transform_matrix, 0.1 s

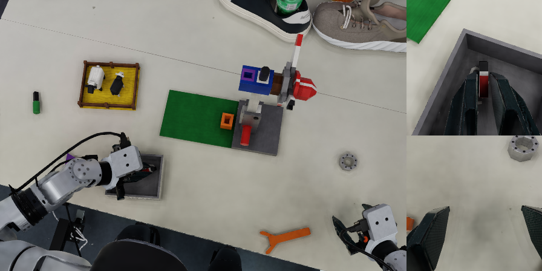R 264 -331 39, 61 49 -62, 60 -80 -4, 68. L 240 116 23, 39 -62 -68, -84 -54 1, 12. Camera 79 -60 947, 28 8 -96, 27 -96 0
right matrix: 0.519 0.597 0.612 0.264 0.348 -0.801 0.486 -0.331 0.781 -0.039 -0.624 0.039; gripper: 0.068
left matrix: 0.368 -0.844 0.391 0.240 -0.568 -0.537 -0.623 0.116 0.736 0.007 -0.677 0.023; gripper: 0.012

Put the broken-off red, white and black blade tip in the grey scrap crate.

right matrix: 0.457 0.728 0.511 0.255 0.507 -0.685 0.523 -0.319 0.731 0.020 -0.682 0.043; gripper: 0.044
left matrix: 0.368 -0.843 0.391 0.238 -0.568 -0.537 -0.623 0.118 0.736 0.007 -0.677 0.027; gripper: 0.026
